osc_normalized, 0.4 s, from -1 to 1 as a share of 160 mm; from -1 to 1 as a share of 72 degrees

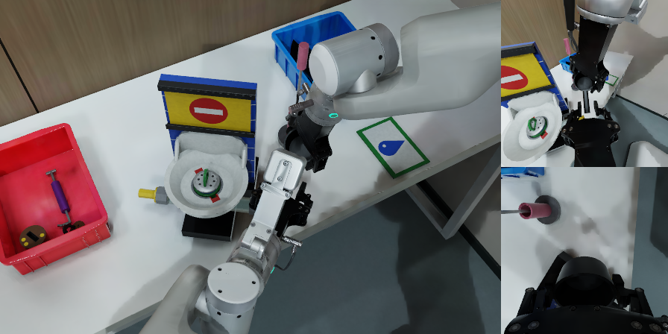R 543 -50 179, 27 -1 -96, -96 2 -27, 59. L 496 1 156, 62 -69 -37, -75 -66 -3, 31. Camera 151 252 830, 50 -26 -83, -46 -89 0

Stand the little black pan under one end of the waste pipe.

[-0.001, 0.004, 0.003, 0.000, 0.000, 0.000, -0.19, 0.015, -0.013, -0.010, 0.005, -0.001, 0.000, 1.00]
